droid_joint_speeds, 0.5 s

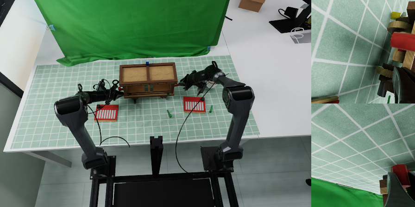R joints 5 117 -76 52 41 88, 446 -147 68, 32 55 -77, -86 51 0, 15. L joints 14 111 -51 -83 52 48, 387 213 62, 42 -71 -57, 30 -49 82, 0. Camera -170 45 951, 48 -3 -88, -5 -100 1

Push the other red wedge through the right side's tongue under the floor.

[0.01, 0.02, -0.03, -0.01, 0.00, 0.03, 1.00, 0.00, 0.00, 0.00, 0.00, 0.00, 0.00, 1.00]
